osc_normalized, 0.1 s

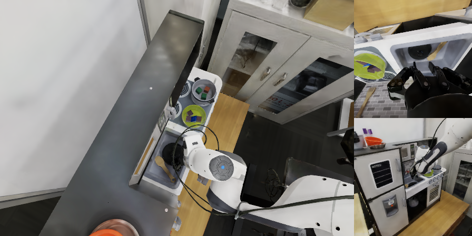R 773 -52 43, 41 -8 -91, 19 98 0, 46. Camera 744 28 841, 11 -28 -95, -93 -36 0

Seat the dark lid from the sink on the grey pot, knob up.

[0.002, 0.010, -0.003, 0.000, 0.000, 0.000, -0.05]
